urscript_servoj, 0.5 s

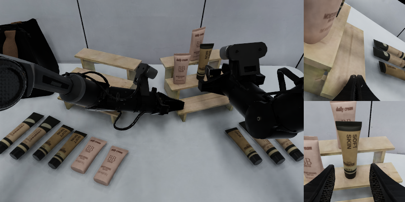R joints 22 112 -42 15 -52 -11, 454 -179 154, 96 18 -20, 19 -98 0, 40. L joints -25 147 -95 74 -52 -70, 434 -95 54, 18 -94 -28, -83 -30 47, 0. Camera 29 -13 439, 74 -2 -68, -1 -100 1
servoj([0.3778, 1.9500, -0.7275, 0.2704, -0.9138, -0.1929]) # right
rq_move(154) # right
servoj([-0.4441, 2.5656, -1.6504, 1.2880, -0.9116, -1.2269]) # left
rq_move(255) # left

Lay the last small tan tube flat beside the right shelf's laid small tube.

servoj([0.3878, 1.9571, -0.7400, 0.2748, -0.9294, -0.2024]) # right
rq_move(152) # right
servoj([-0.4460, 2.5744, -1.6440, 1.2915, -0.8893, -1.2261]) # left
